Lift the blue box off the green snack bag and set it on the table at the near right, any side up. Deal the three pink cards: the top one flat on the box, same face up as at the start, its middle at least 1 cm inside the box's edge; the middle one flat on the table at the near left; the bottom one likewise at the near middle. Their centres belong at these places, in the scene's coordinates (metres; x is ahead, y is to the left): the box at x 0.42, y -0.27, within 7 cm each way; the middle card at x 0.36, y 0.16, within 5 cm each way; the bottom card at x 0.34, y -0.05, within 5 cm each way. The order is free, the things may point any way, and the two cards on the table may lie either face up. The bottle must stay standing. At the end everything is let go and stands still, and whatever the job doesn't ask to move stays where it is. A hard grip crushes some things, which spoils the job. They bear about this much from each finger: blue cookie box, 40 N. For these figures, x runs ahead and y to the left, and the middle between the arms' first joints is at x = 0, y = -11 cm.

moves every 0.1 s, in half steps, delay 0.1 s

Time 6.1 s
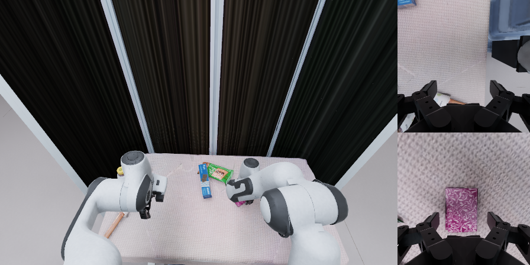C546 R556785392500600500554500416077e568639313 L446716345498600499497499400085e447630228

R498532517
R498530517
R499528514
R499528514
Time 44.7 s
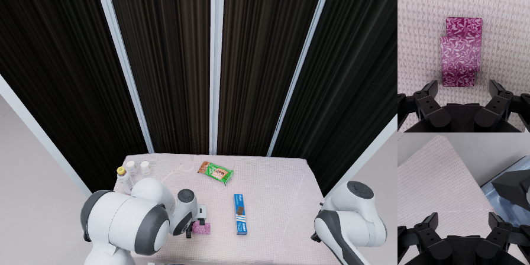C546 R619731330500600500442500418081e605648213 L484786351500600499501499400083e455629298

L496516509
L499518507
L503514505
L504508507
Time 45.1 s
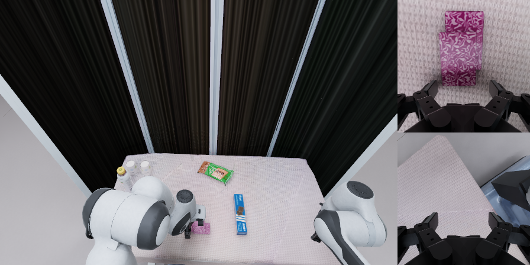C546 R619731330500600500442500418081e605648213 L482789351500600499500499400083e455630301

L504502507
L504498507
L504496507
L504496507
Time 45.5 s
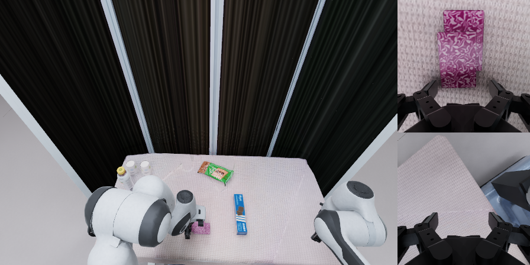C546 R619731330500600500442500418081e605648213 L483789351500600499499499400083e456631302

L503496505
hold
hold
hold
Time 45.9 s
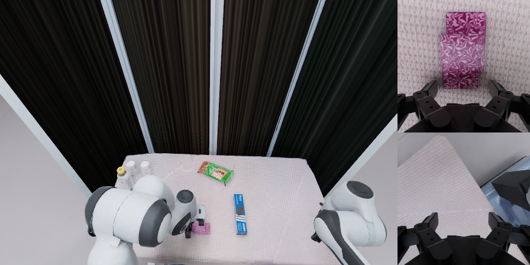C546 R619731330500600500442500418081e605648213 L483789352500600500500500400083e456631302

hold
L500500504
L503500510
L503500510
L503500505
L501502502498500501470
L500504500498500501470
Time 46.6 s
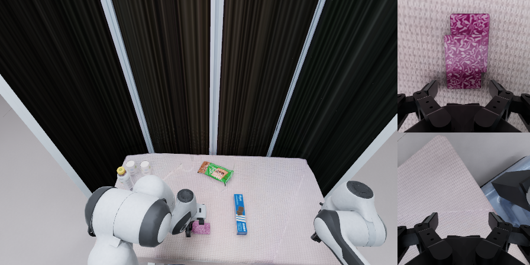C546 R619731330500600500442500418081e605648213 L484789354500600500500500400081e456631302

L499504498498500501474
L499504498498500501484
L499502498498500501494
L500502500
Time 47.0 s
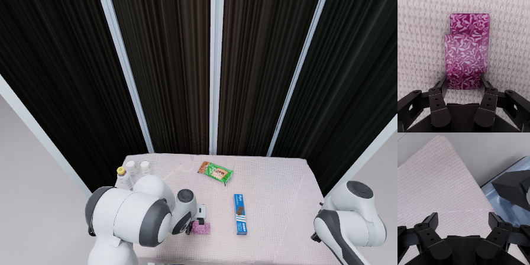C546 R619731330500600500442500418081e605648213 L484789353500600500500500400053e456631302

hold
hold
hold
hold
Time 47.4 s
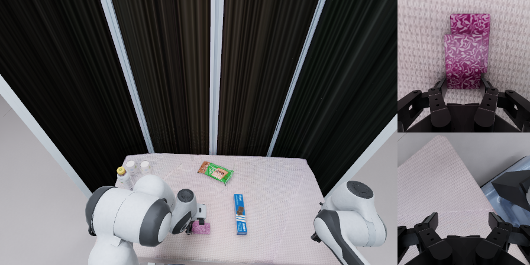C546 R619731330500600500442500418081e605648213 L484789354500600500500500400053e456631302

hold
hold
L499486498
L499472498
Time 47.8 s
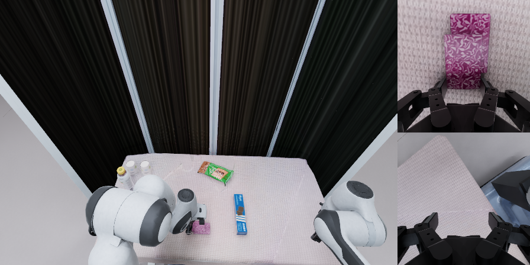C546 R619731330500600500442500418081e605648213 L484789354500600500500500400053e456631302

L499432498
L499392498
L496398500
L489420497504504500500
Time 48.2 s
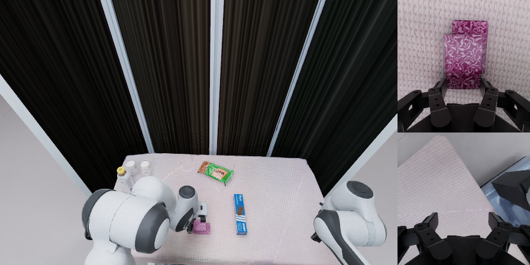C546 R619731330500600500442500418081e605648213 L486781354500600498501498400053e455629296

L484452493504504500500
L484478484
L485492481
L486494483
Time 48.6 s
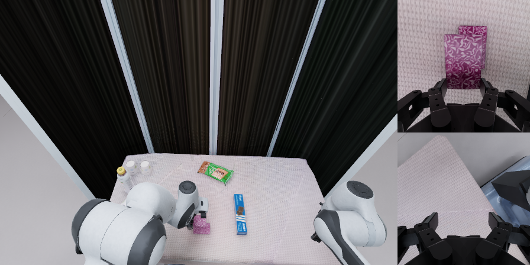C546 R619731330500600500442500418081e605648213 L485776355500600499501499400053e455626289

L489492488
L493490495
L497490499
L501494502
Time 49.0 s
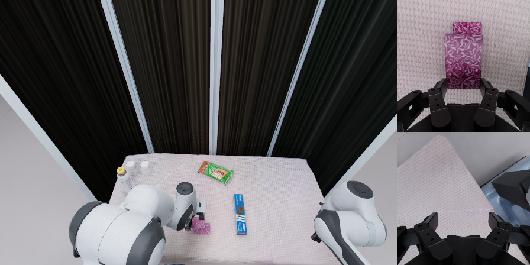C546 R619731330500600500442500418081e605648213 L483776353500600499500499400053e455625287

hold
L504502502
L504504502
L504504502
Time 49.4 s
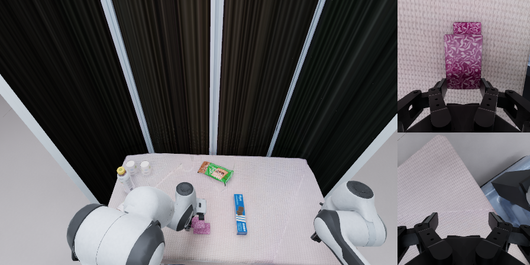C546 R619731330500600500442500418081e605648213 L483775353500600500499500400053e455625286

L504504502
L502504503
L504504502
L502504503
L503504501
L503504501
L503504501
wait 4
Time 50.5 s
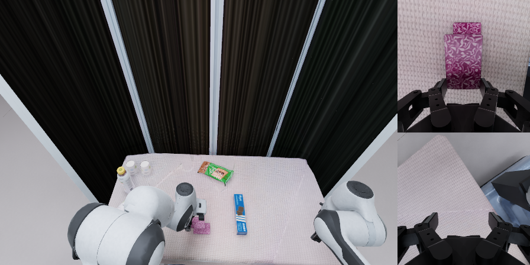C546 R619731330500600500442500418081e605648213 L484775353500600500499500400053e455625286

hold
L527492510
L551486517
L576482521
L592480521
L599480520
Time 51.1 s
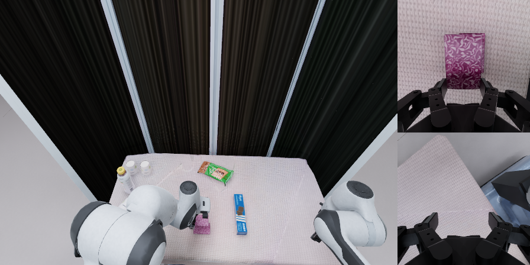C546 R619731330500600500442500418081e605648213 L492773356502600502499502400053e456625287

L571486515
L567490517496500505500
L568492519497498506500
L578492525497498506500
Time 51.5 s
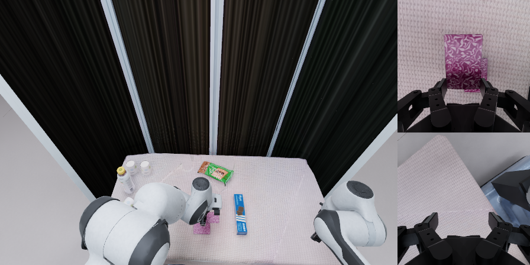C546 R619731330500600500442500418081e605648213 L503771358503600501499501400053e458626289

L564494519497498506500
L568496519496500505500
L572500521497500506500
L581500525497498506500
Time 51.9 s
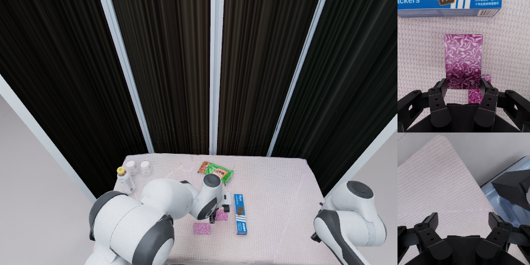C546 R619731330500600500442500418081e605648213 L514770361503600501499501400053e461628294

L565500521497498506500
L567504522498498505500
L569508525498498505500
L572508526499498507500
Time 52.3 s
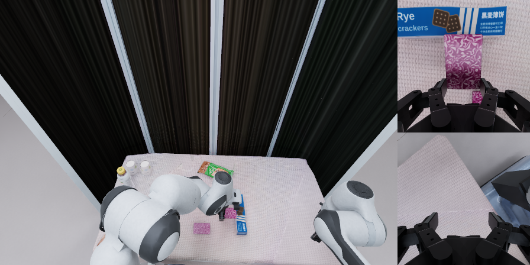C546 R619731330500600500442500418081e605648213 L527770364503600500499500400053e464632299

L562508525499498507500
L550518523499498507500
L535524521499498507500
L525528520499498507500
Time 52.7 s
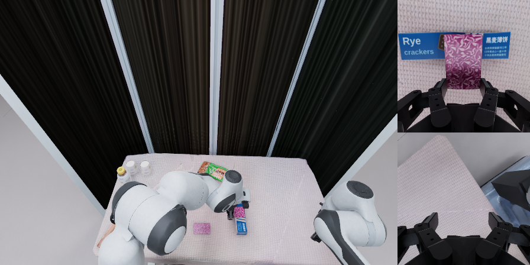C546 R619731330500600500442500418081e605648213 L536772366503600500499500400053e468635305

L519526517499500507500
L514520517500500509500
L512516516500498509500
L511512515502498508500
